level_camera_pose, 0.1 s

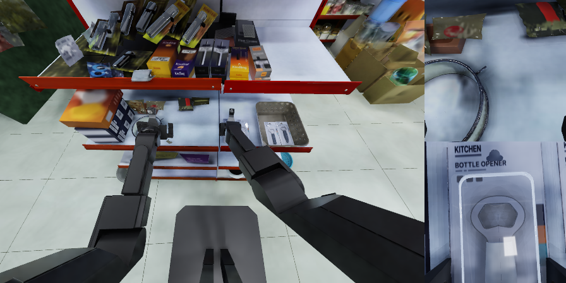R 92 638 434, 3 87 49, 100 1 -8, 65. L -255 517 388, -11 54 84, 99 14 4, 99. Base. Camera 656, 0 87 50, 100 1 0
R523660359503587549600501492065 L436629347489554584599514504099 B500500500

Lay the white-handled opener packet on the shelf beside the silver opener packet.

R523660359503587548600501492063 L436629347489554583599514504099
